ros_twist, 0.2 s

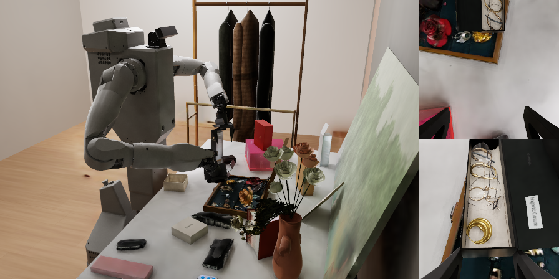R 467 -154 111, 7 66 -75, 94 21 27, 50. L 395 143 191, 25 -43 -87, -96 -20 -18, 73. Camera 946 -1665 888, -31 89 -34, 94 33 0

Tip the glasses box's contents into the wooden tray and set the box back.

right_twist: {linear: {x: 0.074, y: -0.053, z: 0.027}, angular: {x: -0.10, y: -0.24, z: -0.04}}
right_gripper: {position: 0.008}
left_twist: {linear: {x: 0.003, y: -0.003, z: 0.001}, angular: {x: 0.00, y: 0.02, z: -0.01}}
left_gripper: {position: 0.072}
